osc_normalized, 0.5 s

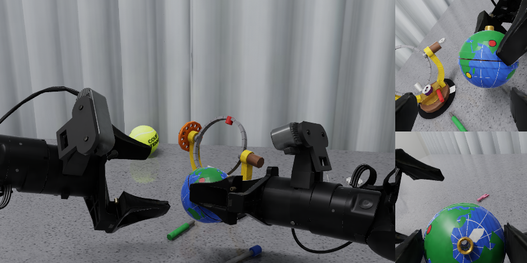R 241 -35 124, 44 89 -14, 83 -46 -32, 72. L 234 50 139, 56 -77 -31, -78 -37 -50, 84. Camera -311 -83 391, 94 12 -32, 13 -99 0

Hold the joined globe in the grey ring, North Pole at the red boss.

[0.000, 0.000, 0.000, 0.000, 0.000, 0.000, 0.36, 0.019, -0.077, -0.053, 0.025, -0.012, -0.032, -0.69]
